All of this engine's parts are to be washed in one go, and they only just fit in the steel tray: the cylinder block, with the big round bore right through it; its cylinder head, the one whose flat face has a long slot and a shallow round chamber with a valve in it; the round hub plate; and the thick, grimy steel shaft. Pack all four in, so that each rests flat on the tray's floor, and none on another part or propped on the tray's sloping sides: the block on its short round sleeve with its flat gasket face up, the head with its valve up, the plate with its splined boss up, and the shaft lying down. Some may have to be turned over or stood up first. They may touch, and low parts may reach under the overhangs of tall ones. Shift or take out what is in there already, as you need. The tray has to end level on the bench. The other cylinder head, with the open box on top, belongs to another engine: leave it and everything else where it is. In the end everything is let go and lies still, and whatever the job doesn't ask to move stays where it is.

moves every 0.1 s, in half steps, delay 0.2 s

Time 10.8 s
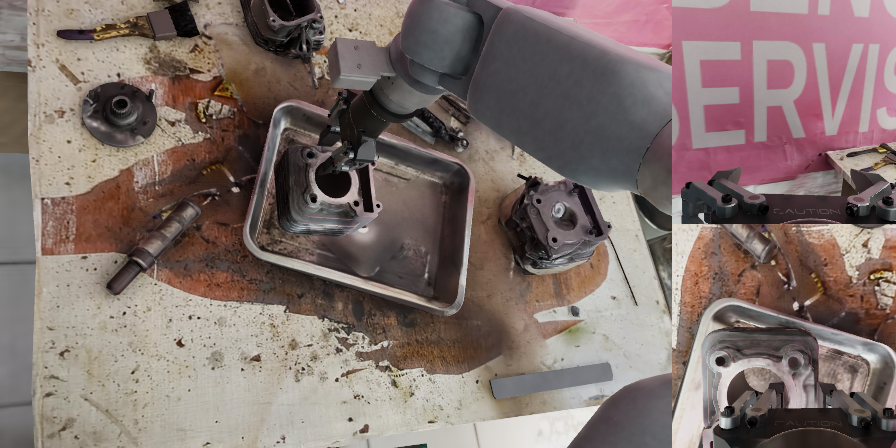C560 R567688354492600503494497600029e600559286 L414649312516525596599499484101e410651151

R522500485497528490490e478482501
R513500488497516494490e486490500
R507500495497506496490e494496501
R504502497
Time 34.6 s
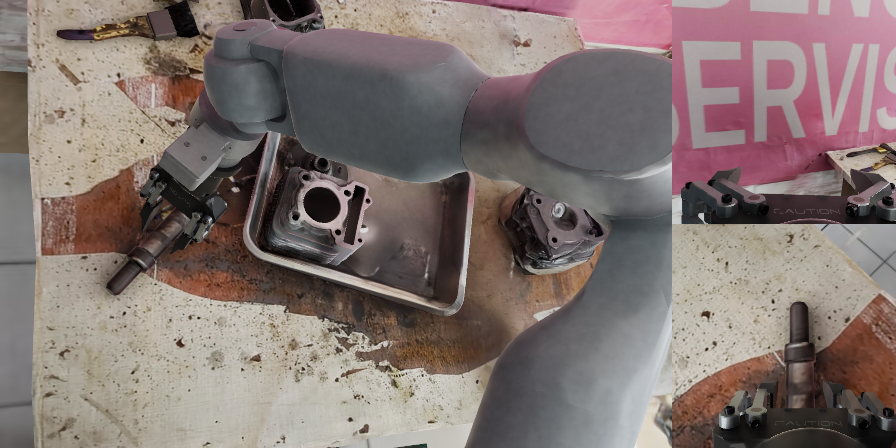C560 R521707328483596478419499559044e580572302 L414649312516525596599499484101e410651151

R502512500
R502512500
R502510502
R502506502
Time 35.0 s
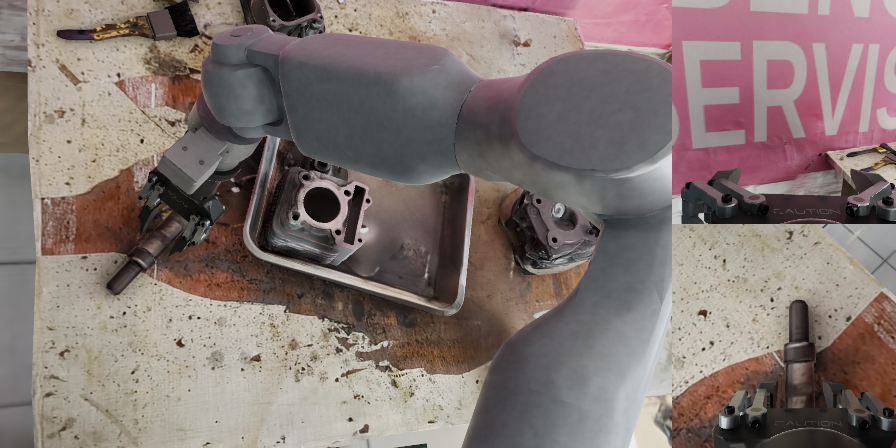C560 R520710328483596478419499559044e580573303 L414649312516525596599499484101e410651151

R502504502502500498460
R502502502502500498460
R500502500500500500469
R502502500500500500470
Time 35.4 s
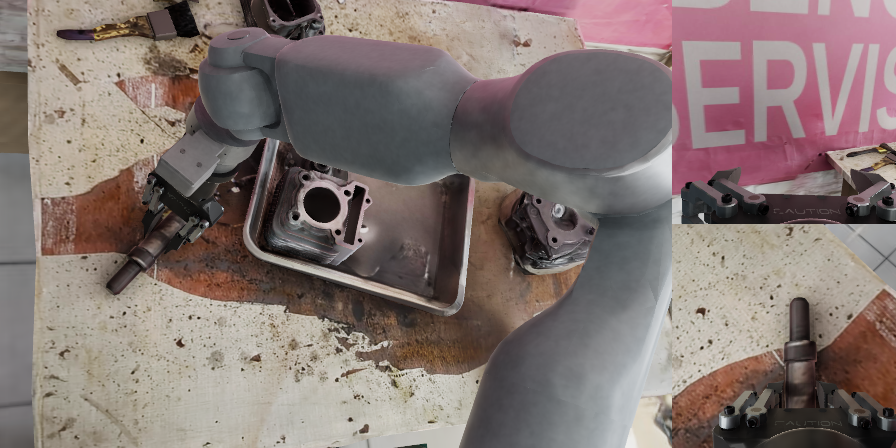C560 R520711328484596478419500559031e579573303 L414649312516525596599499484101e410651151

R502500500500500500470
R502500500500500500470
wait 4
R500460500
R500420500
R491396507
R491396505
R492398503
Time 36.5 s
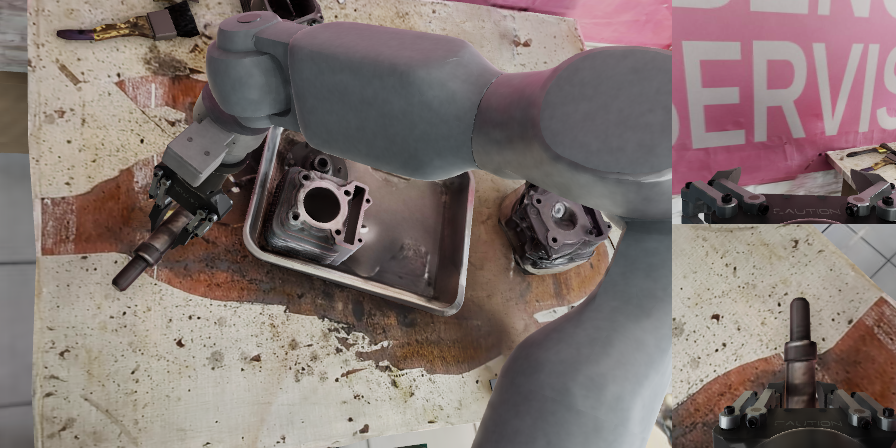C560 R522701327485596478419501559031e581568300 L414649312516525596599499484101e410651151

R492396503
R490436503
R490476503
R496496499
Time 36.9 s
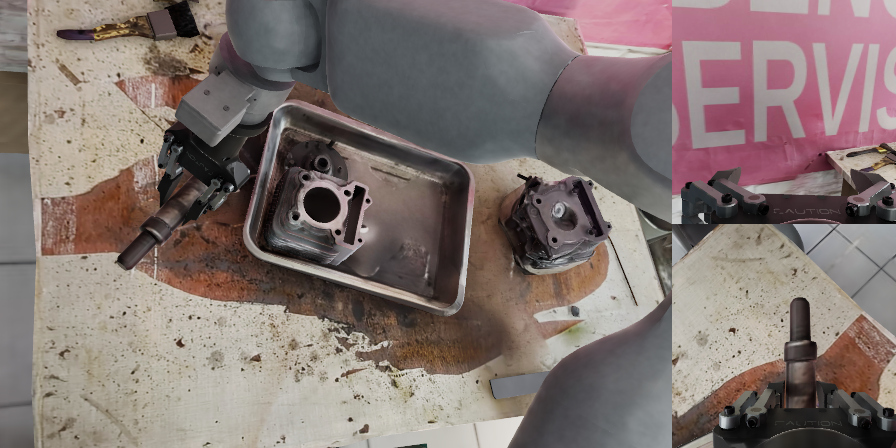C560 R521682328485596478419501559031e585559294 L414649312516525596599499484101e410651151

R496496499
R496496499
R496496501
R496496501
R498496502
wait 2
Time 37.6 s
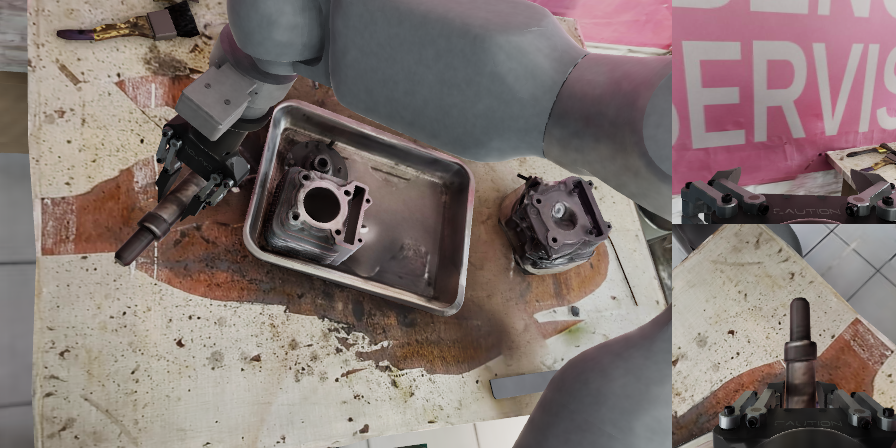C560 R521681328484596478419500559031e586558293 L414649312516525596599499484101e410651151

hold
R509500521502510502490e512508500
R538506572503534506490e544532498
R595518630505566507490e582564495
R670534664505592507490e610586481
R743552654501608504490e620596463
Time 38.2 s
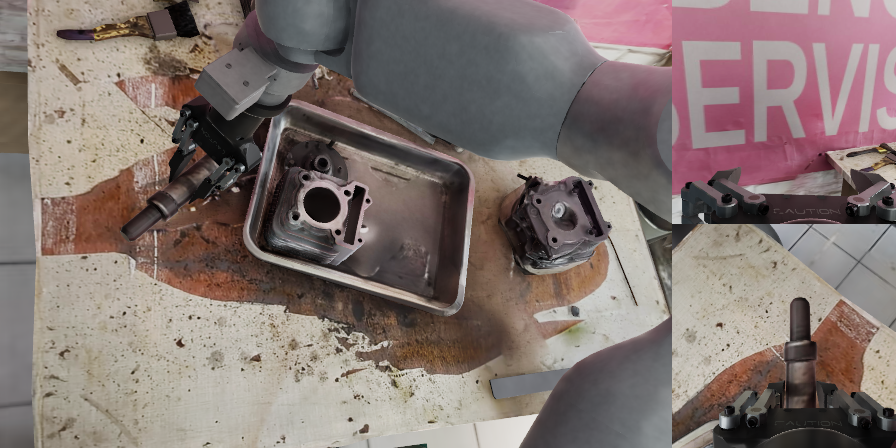C560 R526681337478596483431497572031e592562292 L414649312516525596599499484101e410651151

R798568613494612501490e616596448
R812572556492604497490e600586438
R774560511491584495490e576564439
R672536491495552497490e545538460
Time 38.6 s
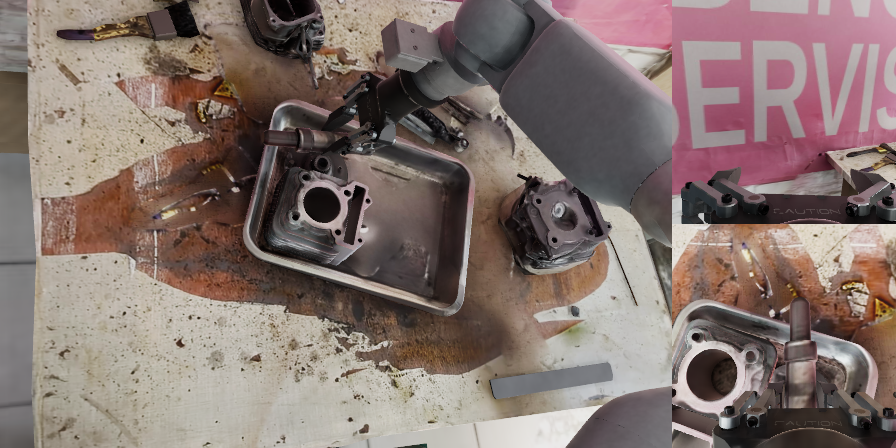C560 R577692364471596503499497600031e614580285 L414649312516525596599499484101e410651151

R564514495500520498490e516514484
hold
R492500503
R494500501
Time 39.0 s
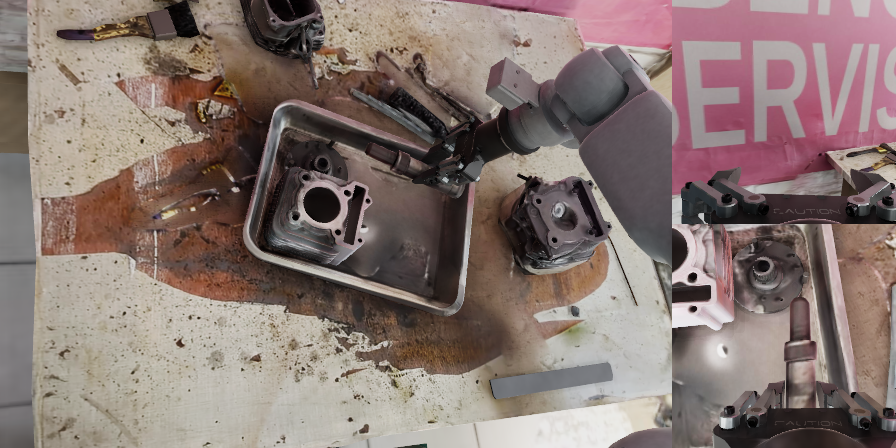C560 R608699363475596509531499595031e624587277 L414649312516525596599499484101e410651151

R494500501
R498502498
R498500500
hold
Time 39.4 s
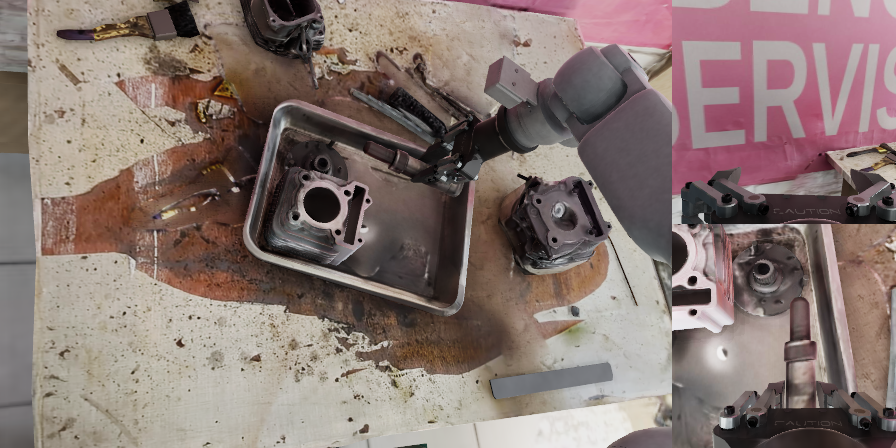C560 R607699364475596509531499595031e624588277 L414649312516525596599499484101e410651151

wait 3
R502518498500504500490
R502532498500508500490
R501530494498506500490
R499524496
R502520500
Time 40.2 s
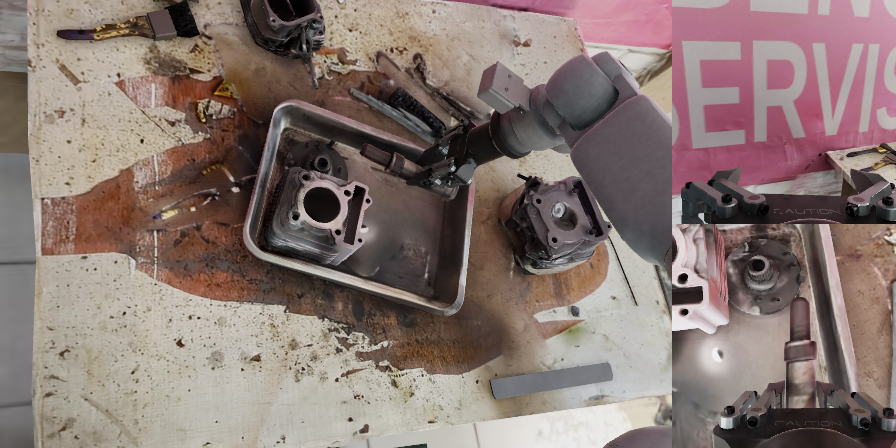C560 R607702363475596510534499594031e624589277 L414649312516525596599499484101e410651151

R502518500
R502514502
R500512502
R500508502
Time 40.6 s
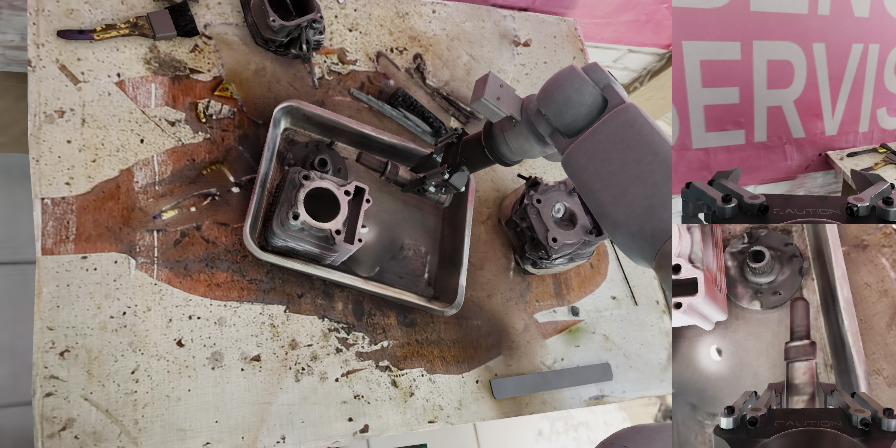C560 R607706363475596509534500594031e623590278 L414649312516525596599499484101e410651151

R502508502
R500508502
R502510502
R500508502
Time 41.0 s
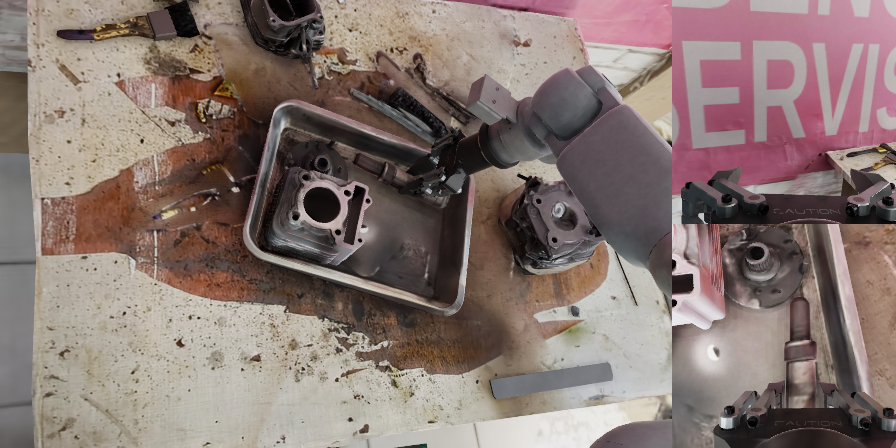C560 R607708363475596509534500594031e623591279 L414649312516525596599499484101e410651151

hold
hold
hold
hold
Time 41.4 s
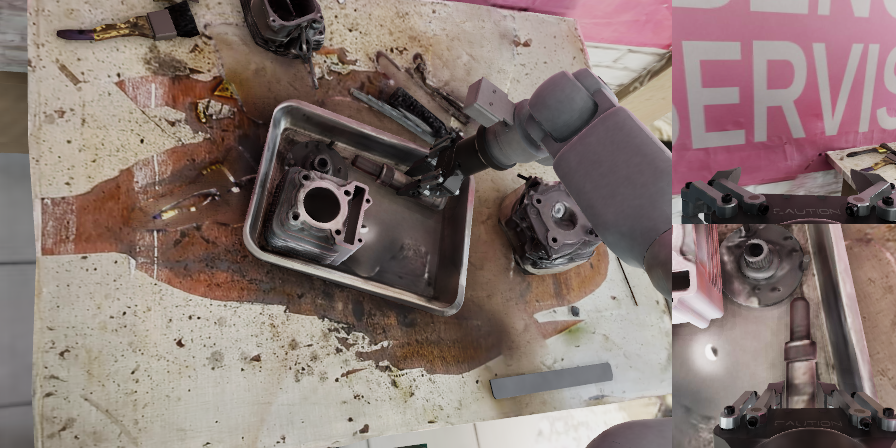C560 R607710363475596509534500594031e622592279 L414649312516525596599499484101e410651151

R500500500502500500514
R500500500502500500512
R502500498500500500510
R503504494
R503504495
R503504495
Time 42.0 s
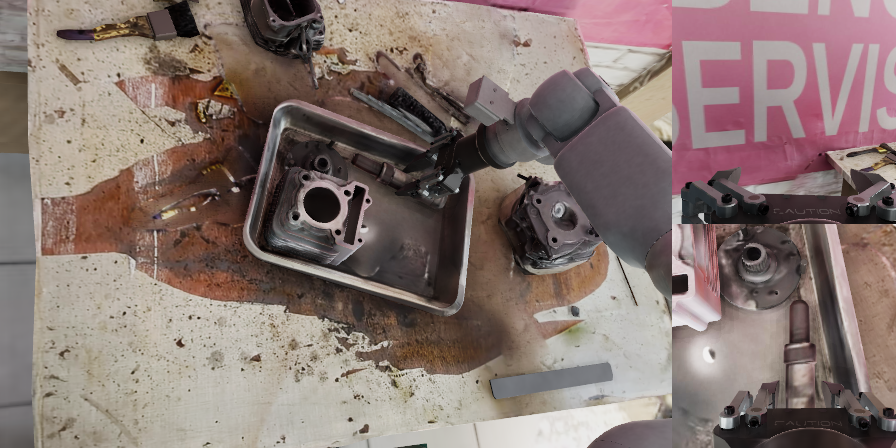C560 R607709364475596510534499594041e623592279 L414649312516525596599499484101e410651151

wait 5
R502478500
R506456499
R508438503501498496500
R512436498503496492500
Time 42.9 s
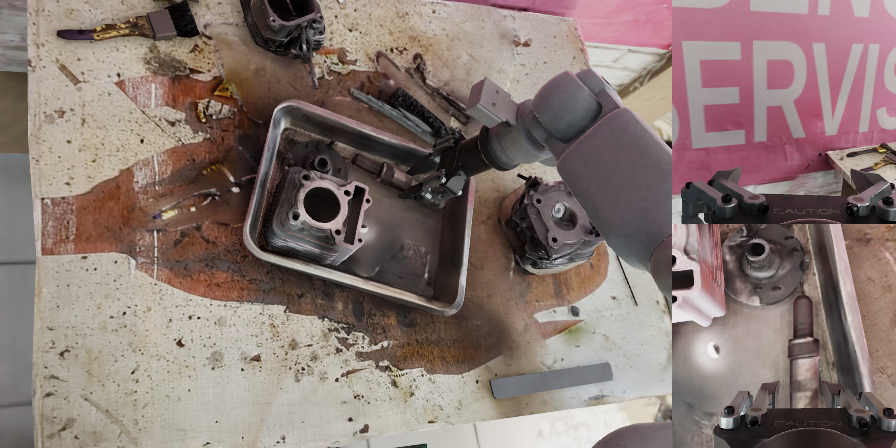C560 R608707363475596510534499594041e623590278 L414649312516525596599499484101e410651151

R514442498507490481508
R520452495510486472508
R513456494510482470510
R515460494510482470506
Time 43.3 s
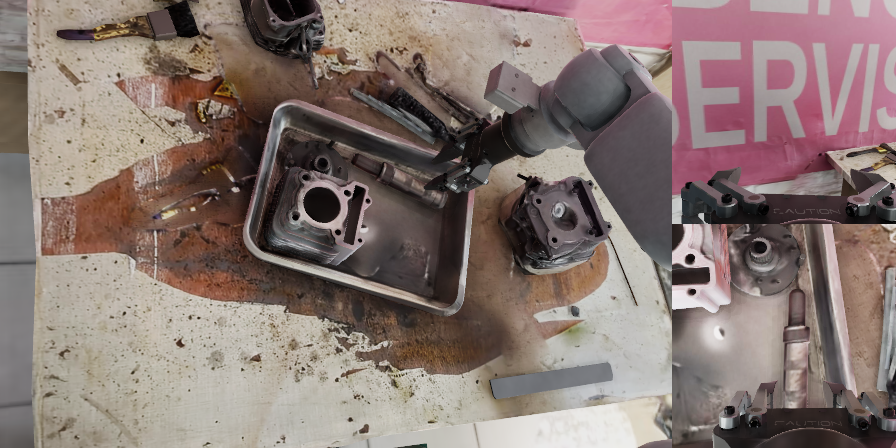C560 R613696362487598512530492595046e626584273 L414649312516525596599499484101e410651151

R513468494510480470507
R515476494510478472500
R515486492510478472505
R517492492510478472500
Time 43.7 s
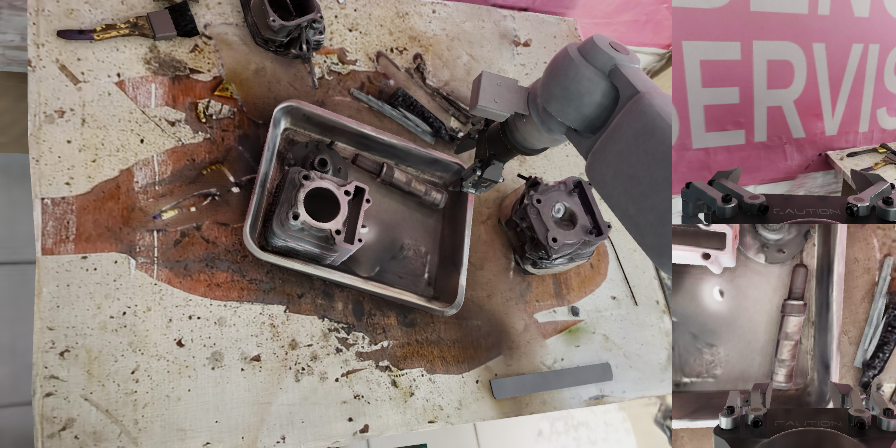C560 R618689361508598519513480597055e628578267 L414649312516525596599499484101e410651151

R513496490509476475505
R515496492509476475500
R517496492509476475505
R517496492509476475500
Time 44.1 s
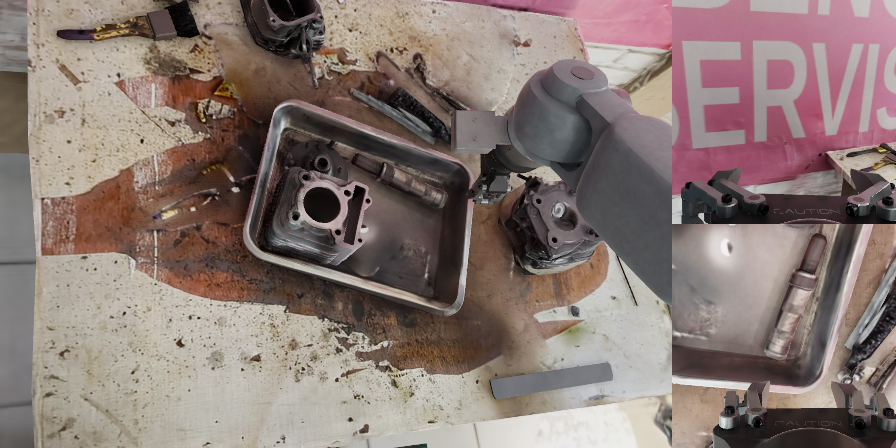C560 R623687360524592530491472595061e630576263 L414649312516525596599499484101e410651151

R517498492509474477505
R515498492507472477500
R517498490505472477505
R517496492505470479500
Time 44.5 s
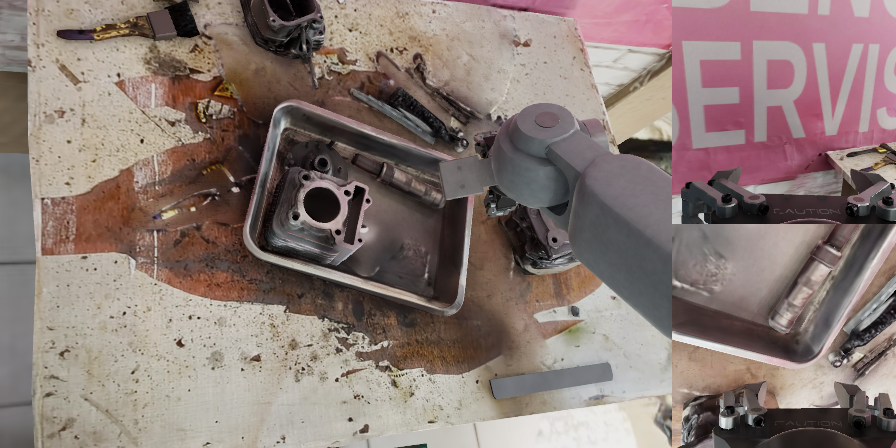C560 R628686360535584542468469589066e632575259 L414649312516525596599499484101e410651151

R519498489504470481500
R521498489504470481500
R521496491502470482505
R521498491500470482505
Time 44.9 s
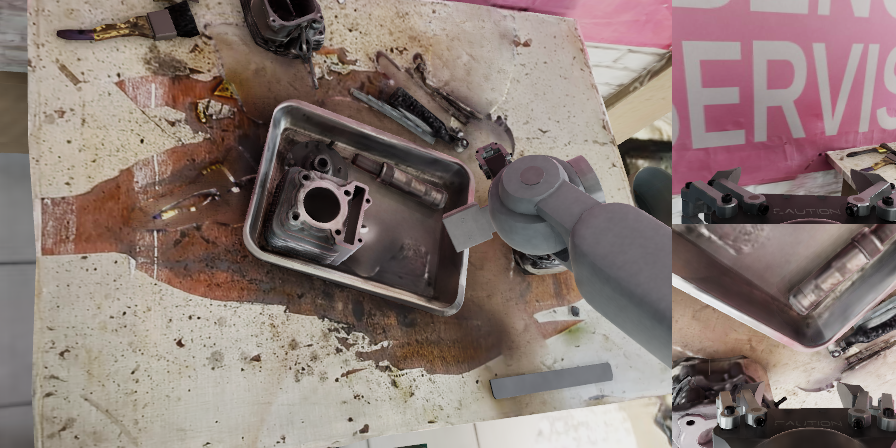C560 R633685358538576553444473578070e635575253 L414649312516525596599499484101e410651151

R523494493500468482507
R525496491498468482500
R527492492496468482505
R529492492494466485500
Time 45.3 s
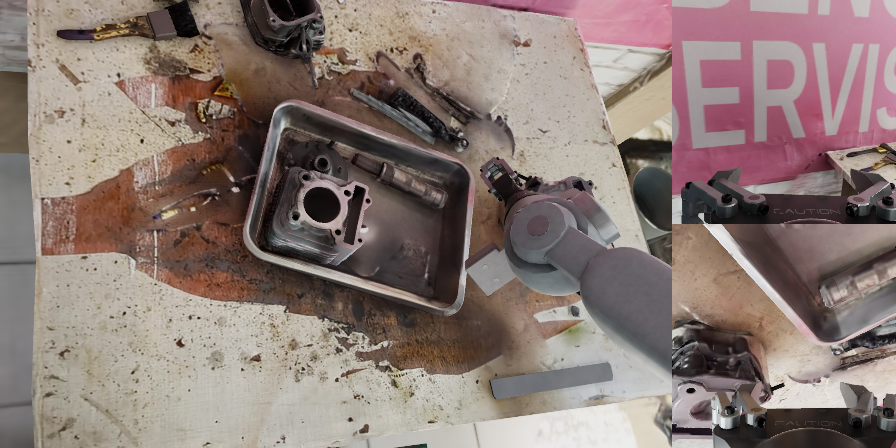C560 R637685357534571562423482562076e635573247 L414649312516525596599499484101e410651151

R535492491492468485505
R539492493492470483500
R536490495490468485506
R537492493486468488500
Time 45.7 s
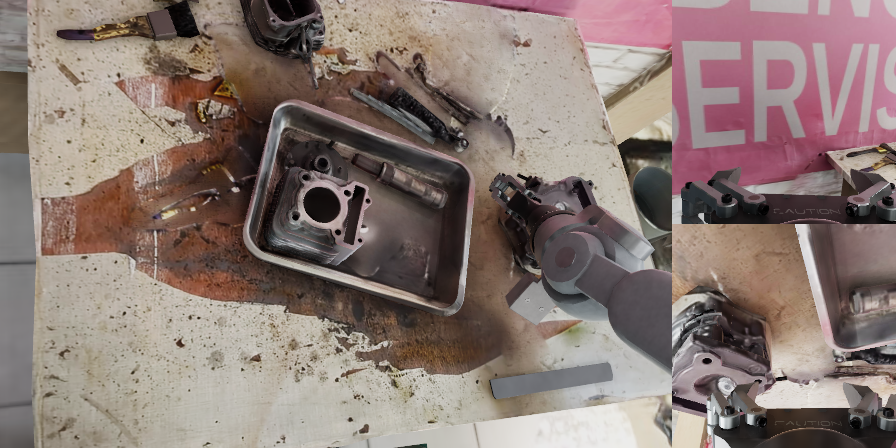C560 R642684355524571566409493540082e632564246 L414649312516525596599499484101e410651151

R542488494484470488506
R542490494484472486500
R542490494480472489505
R541492492477472491500
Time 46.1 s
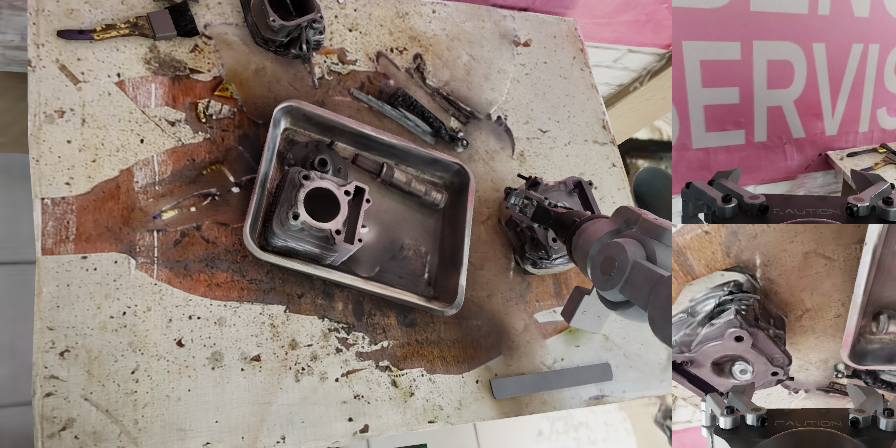C560 R647683354514576563401504516088e628557248 L414649312516525596599499484101e410651151

R546486498478474489506
R540488499479478491500
R529490502487488494500
R525490505489490495500
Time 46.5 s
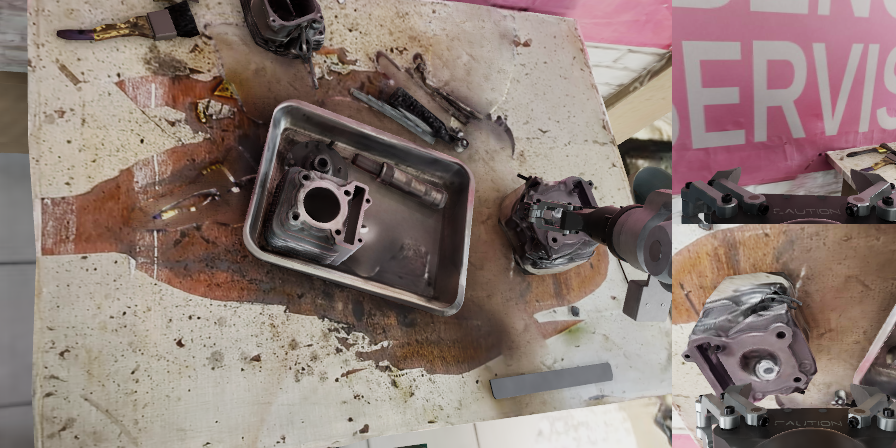C560 R653683351506586551401510494094e624554253 L414649312516525596599499484101e410651151

R518494500485488496500
R525488505489490493500
R519490504491490495500
R514494502494494497500
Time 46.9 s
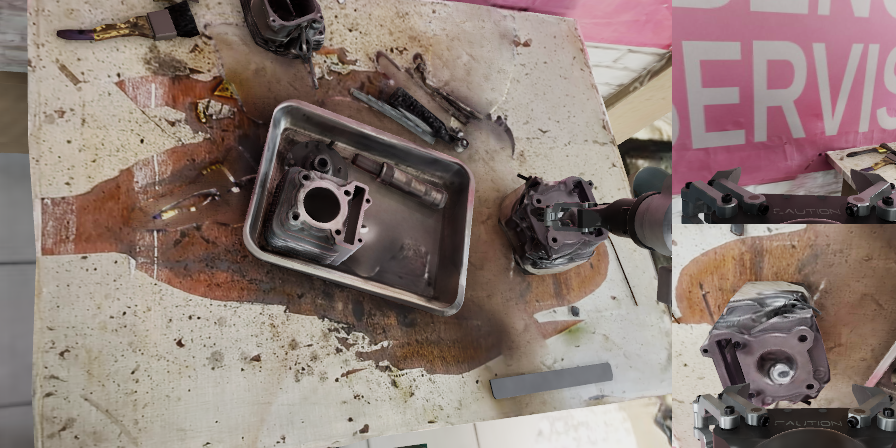C560 R657683350504590543402512484096e622554258 L414649312516525596599499484101e410651151

R513492504494496497505
R510494503492494497505
R515492504492492497500
R514494502494494497500
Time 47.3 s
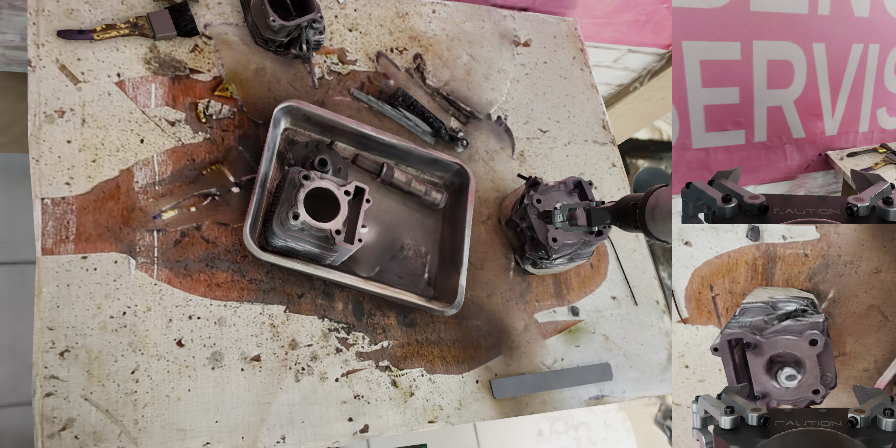C560 R659682350503593537403512478098e620555261 L414649312516525596599499484101e410651151

R511492505
R503494506
R501494506
R503494504
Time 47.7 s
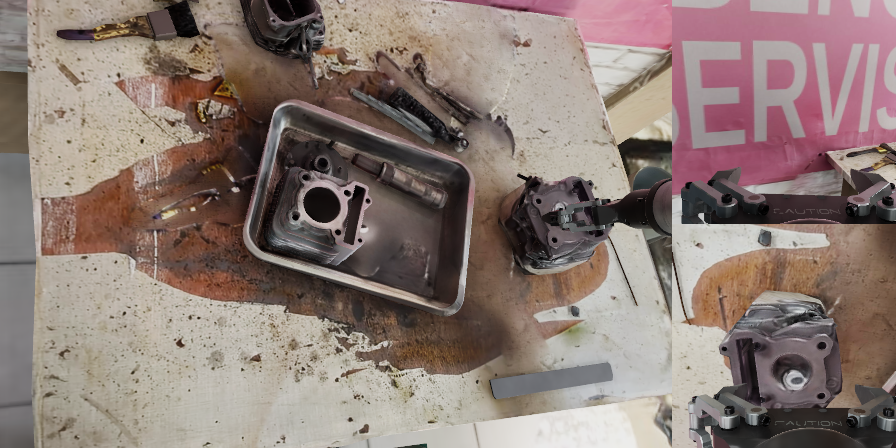C560 R660682349503594534404512474100e619555264 L414649312516525596599499484101e410651151

R503494504
R501496504
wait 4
R501514504500496500500
R503530506500492500500
R502538502500492500500
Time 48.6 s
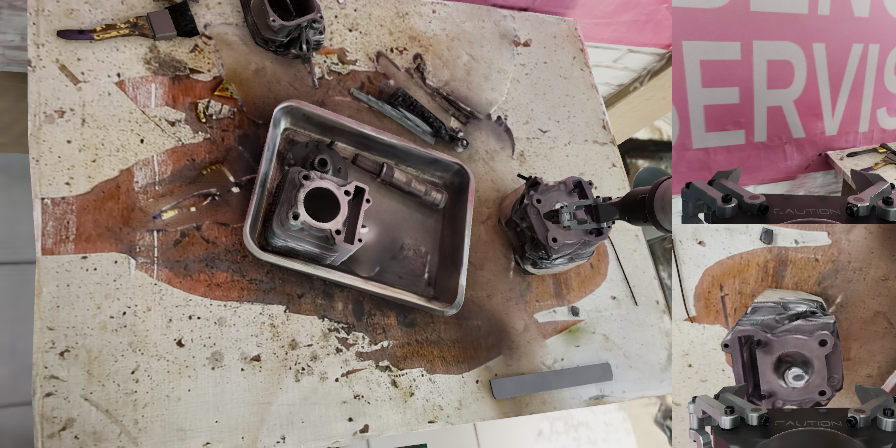C560 R661682350503594534404513473100e619556264 L414649312516525596599499484101e410651151

R504536499
R502522502
R502520500
R503518504
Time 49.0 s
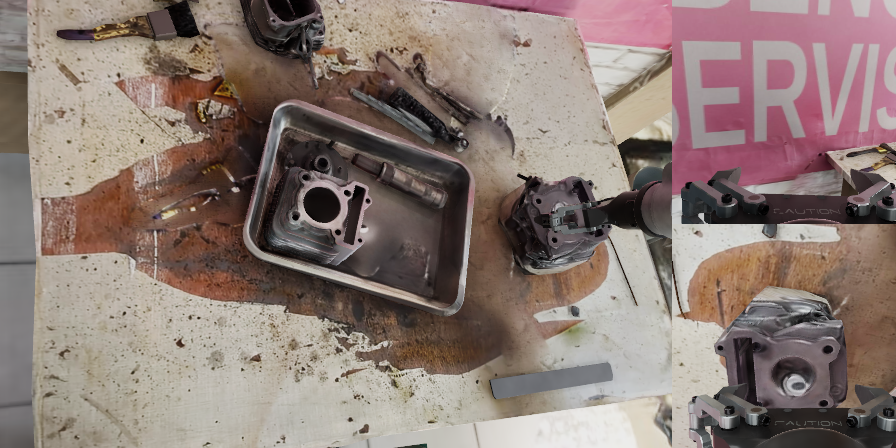C560 R661688351502594534406513470100e620559267 L414649312516525596599499484101e410651151

R502520500
R500514500
R500512500
R500512502
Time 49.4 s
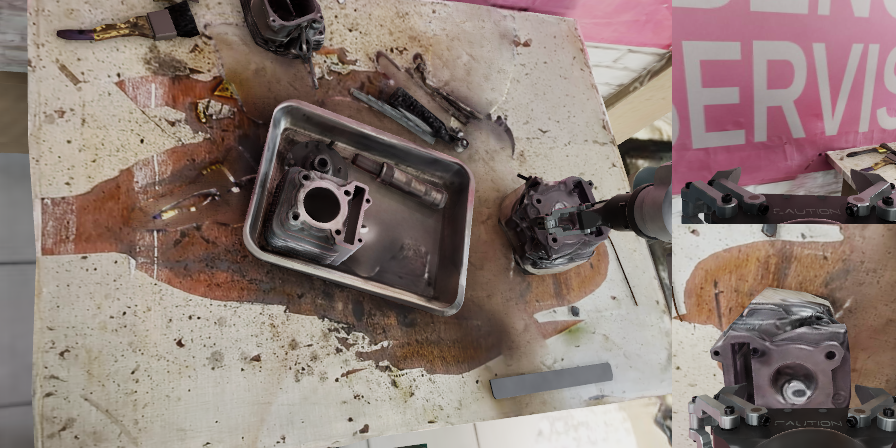C560 R661691352502594534406513469100e620562268 L414649312516525596599499484101e410651151

R502514500
R502512500
R502512500
R500510500
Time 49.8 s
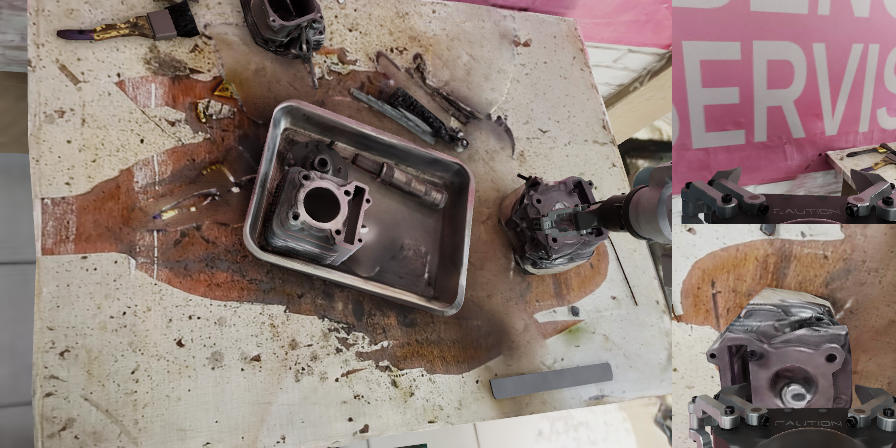C560 R661693352502594534406513469100e621563269 L414649312516525596599499484101e410651151

R500508498500500502460
R500504500500500502460
R504504499500500500460
R502504498500500500460
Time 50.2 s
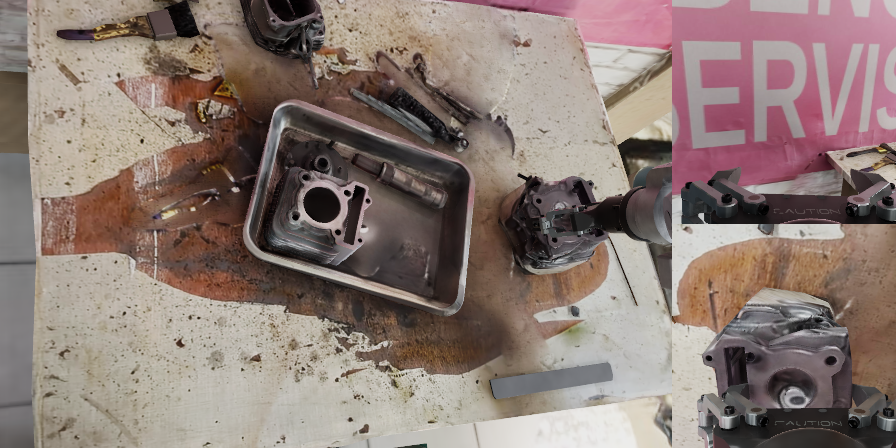C560 R661694353501594534406512469091e621564269 L414649312516525596599499484101e410651151

R502504498500500500460
R502504498
R502504498
R501502496
R501502496
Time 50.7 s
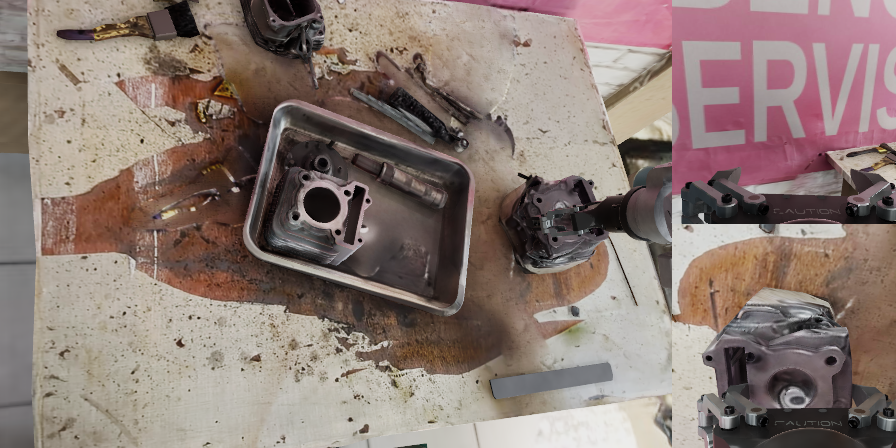C560 R661694353501594534406512469091e621564269 L414649312516525596599499484101e410651151

R501502496
R501502496
R501502496
R499502496
R499502496
R500502498
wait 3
R500480498
R500456498
R485418506
R468384529508498499490
R453386537510498499490
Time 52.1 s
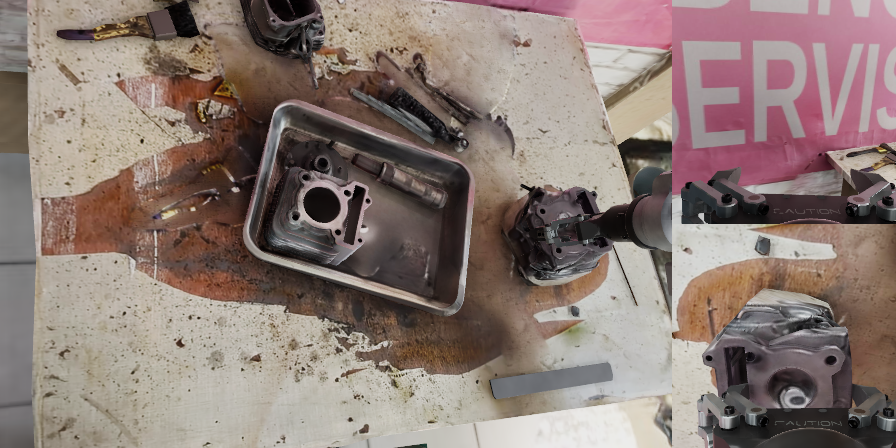C560 R661692347501595530405510470091e620561268 L414649312516525596599499484101e410651151

R449410523508498499490
R443440512504502499490
R437454513506506499490
R429468516508508499490
